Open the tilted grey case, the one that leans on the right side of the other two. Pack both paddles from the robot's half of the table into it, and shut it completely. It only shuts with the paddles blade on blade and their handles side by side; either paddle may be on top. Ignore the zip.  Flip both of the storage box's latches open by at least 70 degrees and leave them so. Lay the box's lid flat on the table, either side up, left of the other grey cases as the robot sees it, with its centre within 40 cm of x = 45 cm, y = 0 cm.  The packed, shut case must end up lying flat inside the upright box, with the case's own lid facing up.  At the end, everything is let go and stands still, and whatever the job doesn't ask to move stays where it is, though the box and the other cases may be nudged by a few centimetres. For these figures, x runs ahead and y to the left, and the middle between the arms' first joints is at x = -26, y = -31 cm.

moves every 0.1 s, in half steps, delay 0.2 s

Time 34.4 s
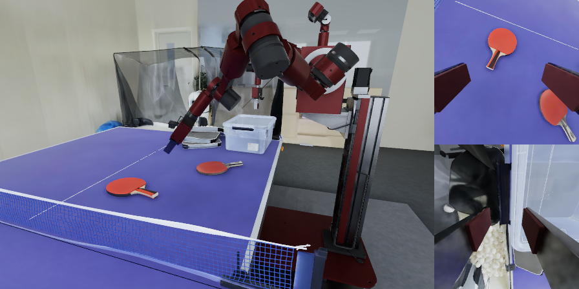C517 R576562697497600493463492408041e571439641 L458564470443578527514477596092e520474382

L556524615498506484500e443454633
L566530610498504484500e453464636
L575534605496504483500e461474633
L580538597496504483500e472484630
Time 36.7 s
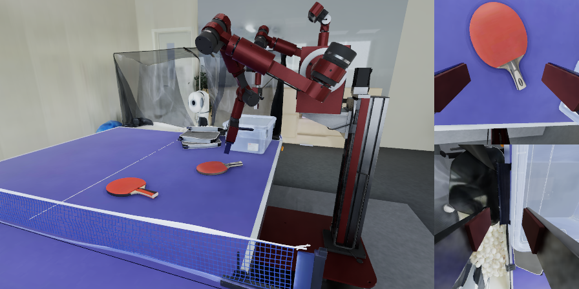C517 R576562697497600493463492408041e571439641 L514588533479595523509479597092e502463469

L499526542499494510500e489568531
L505528551499492510500e490588539
L514530556499488510500e493604542
L522530555497484508500e499618544
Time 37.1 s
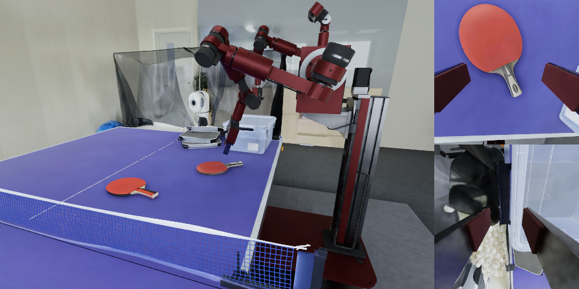C517 R576562697497600493463492408041e571439641 L513592540472594522507479598092e501473474

L533530548496480504500e507626543
L540528537494476501500e518630542
L548526523490474497500e526630539
L553524508487474495500e533624532
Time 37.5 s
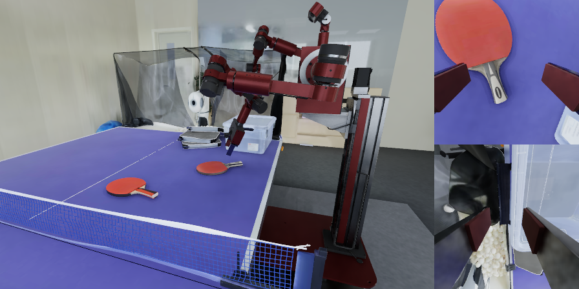C517 R576562697497600493463492408041e571439641 L518598552463592514493482598092e502499483

L555522496485476492500e537612528
L553518490485478490500e538596520
L548514485487482489500e535578514
L538512484489486491500e527558509
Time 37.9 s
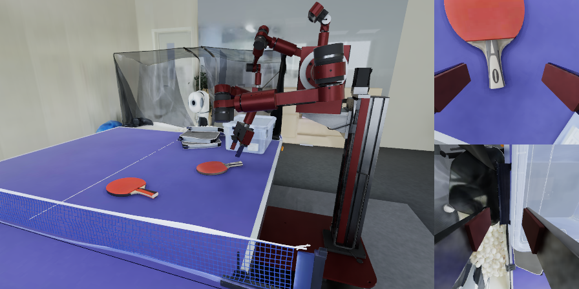C517 R576562697497600493463492408041e571439641 L527601552465594499475492597092e508520489

L521508488492492495500e517534506
L510502497e508514503
hold
hold
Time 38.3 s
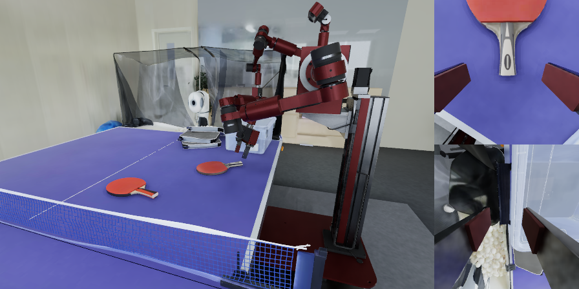C517 R576562697497600493463492408041e571439641 L533603549471595490467499595092e513531491

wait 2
L494528501e503514494
L480580500e508536485
L478590496e510540481
L490544495e505520490
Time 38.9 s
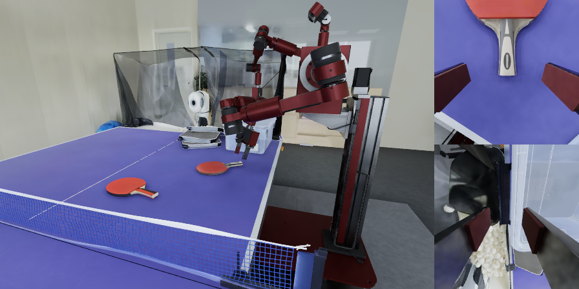C517 R576562697497600493463492408041e571439641 L531610550471595490467500594092e514534490

L498510498
hold
hold
hold
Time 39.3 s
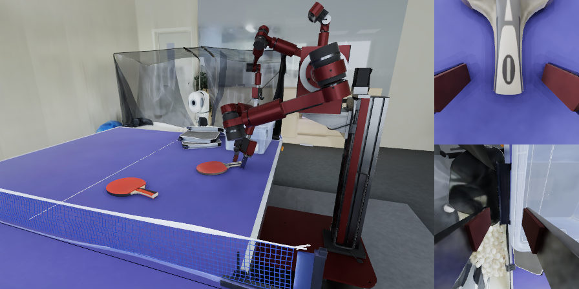C517 R576562697497600493463492408041e571439641 L530617549471595489467500594092e515538488

L500504500500498500460
L500508500500498500460
L500504500500500500460
L500502500500500500460
L500500500500500500462
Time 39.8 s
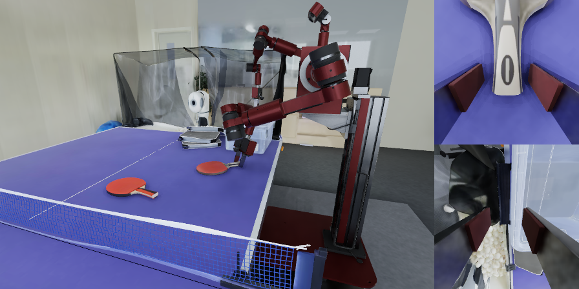C517 R576562697497600493463492408041e571439641 L530617549471595490466500594047e515538488

L500500500500500500471
L500500500500500500471
L500500500500500500471
L498464496
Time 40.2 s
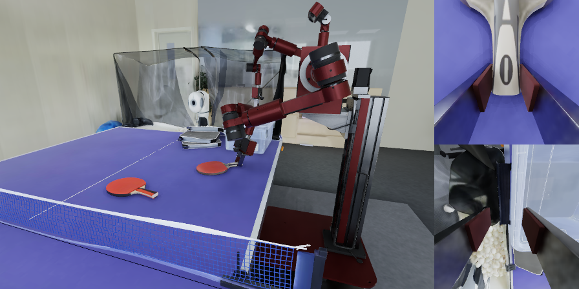C517 R576562697497600493463492408041e571439641 L530617549471595490466500594030e515537488

L497430492
L490446485500504500490
L488476479500510500490e485500472
L488486477500512500490e487506468
L490488477500510500490
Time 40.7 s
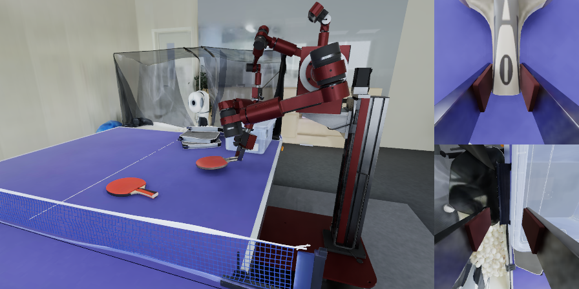C517 R576562697497600493463492408041e571439641 L529608547471595491469500595030e512534486

L491488475500510500490
L488488477500512500490
L490490481500508500490
L490492481500508500490
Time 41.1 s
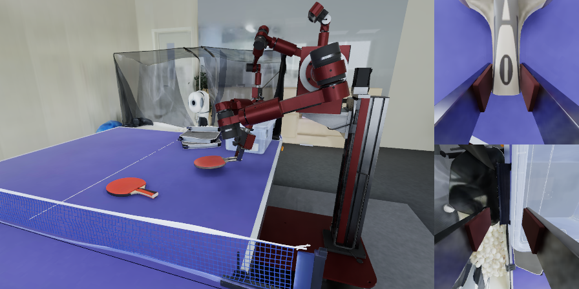C517 R576562697497600493463492408041e571439641 L528606541472596492477501597030e509534480

L490492477500510500490
L489492475500510500490
L489492475500510500490
L489490475500510500490
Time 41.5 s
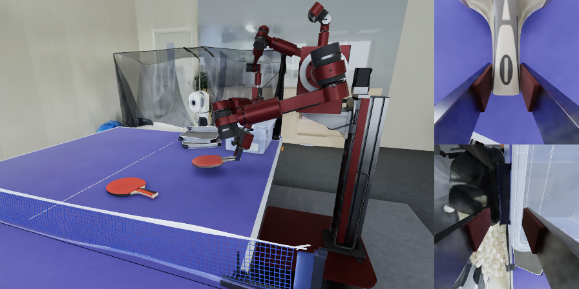C517 R576562697497600493463492408041e571439641 L526604536471596495485501599030e506532474

L489490475500510500490
L489492475500510502490
L492494485
L492494485500506500490
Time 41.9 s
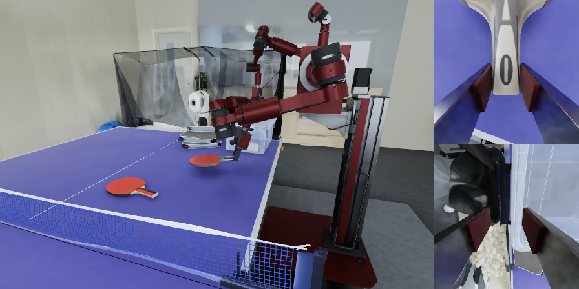C517 R576562697497600493463492408041e571439641 L524602531471596497492501600030e503531467

L490492479500510500490
L489492475500510500490
L489492475500510500490
L489492475502510500490
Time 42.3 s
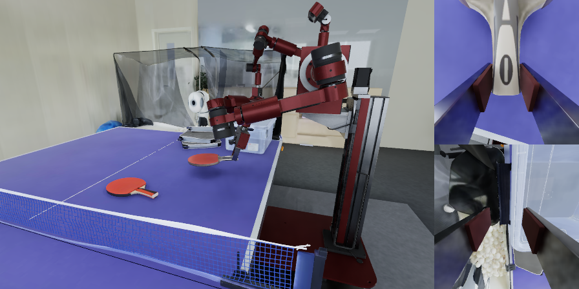C517 R576562697497600493463492408041e571439641 L522600527471596499499501600030e502529462

L489490475502510500490
L489490475500510500490
L492494483
L492494483500506500490
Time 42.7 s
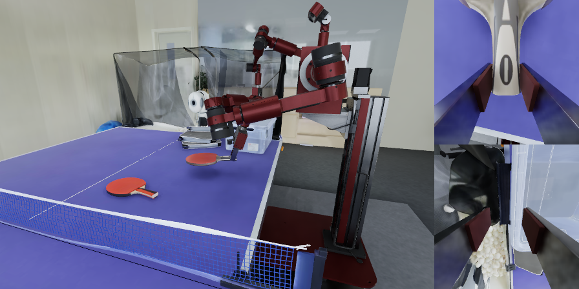C517 R576562697497600493463492408041e571439641 L520599522471596502506500600030e500528455

L492492479500510500490
L489492475500510500490
L489492475500508500490
L489492475500508500490
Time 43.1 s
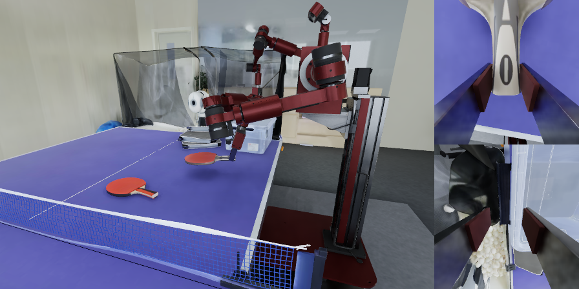C517 R576562697497600493463492408041e571439641 L518597518471596503512500599030e499526449

L489492475500510500490
L488492477500510500490
L492494485500506500490
L494494483500506500490
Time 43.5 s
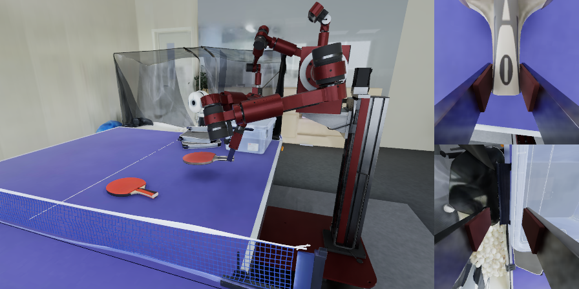C517 R576562697497600493463492408041e571439641 L516596513472596505519500598030e498524441

L492492477500510500490
L489490475500510502490
L489490475500510502490
L489492475500510500490
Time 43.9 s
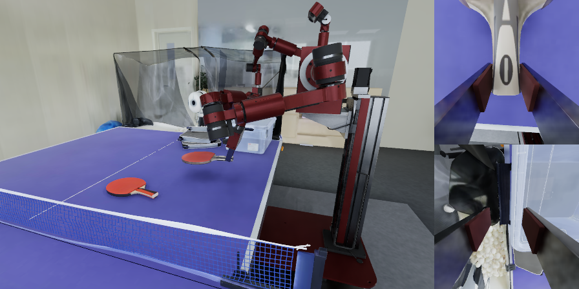C517 R576562697497600493463492408041e571439641 L515594509472596507525500597030e498522435

L489492475502510500490
L489492475502510500490
L492494483
L492494483500504500490
